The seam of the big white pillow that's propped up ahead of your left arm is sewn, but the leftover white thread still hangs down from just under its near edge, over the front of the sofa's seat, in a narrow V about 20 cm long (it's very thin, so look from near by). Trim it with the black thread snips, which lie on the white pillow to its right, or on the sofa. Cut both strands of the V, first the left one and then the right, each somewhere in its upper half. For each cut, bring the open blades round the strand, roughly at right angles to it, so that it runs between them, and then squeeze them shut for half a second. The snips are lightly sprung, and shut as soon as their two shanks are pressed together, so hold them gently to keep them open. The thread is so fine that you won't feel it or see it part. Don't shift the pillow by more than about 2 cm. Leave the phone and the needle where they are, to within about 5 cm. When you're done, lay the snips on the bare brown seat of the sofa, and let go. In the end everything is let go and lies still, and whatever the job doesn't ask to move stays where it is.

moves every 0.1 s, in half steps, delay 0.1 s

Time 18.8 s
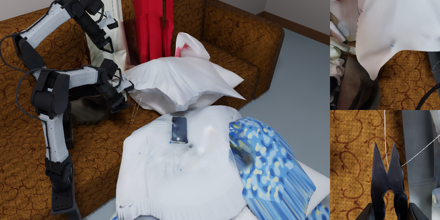C542 R454723505536589526560499420027 L439671542544587524549500413098

R523502513
R519506505
R520508500
R514508498
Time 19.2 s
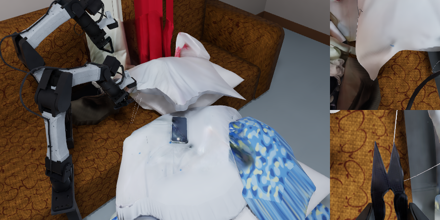C542 R457723508537589527560500420027 L439671542544587524549500413098

R513508500
R512508501
R515508504
R510508500
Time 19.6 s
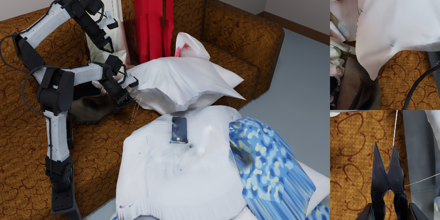C542 R458723510537589527559499420027 L439671542544587524549500413098

R505508497
R502508494496498505500
R502508494
R502508494
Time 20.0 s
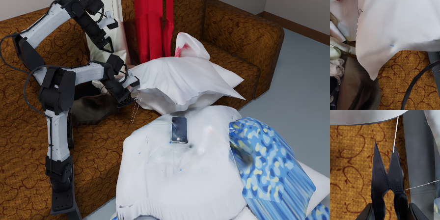C542 R459722510537589526559499420027 L439671542544587524549500413098

R501508493
R501508493
R500506497
R498504499
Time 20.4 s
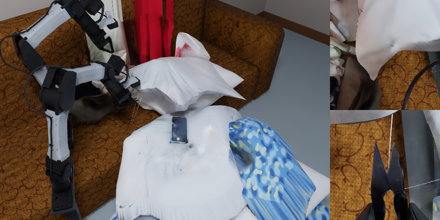C542 R459723509536590525560499420027 L439671542544587524549500413098

hold
hold
hold
hold
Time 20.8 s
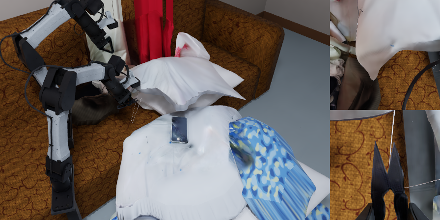C542 R460724509535590525560499420027 L439671542544587524549500413098

R501500498
R504500495
R502500497
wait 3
R498500499501498498490
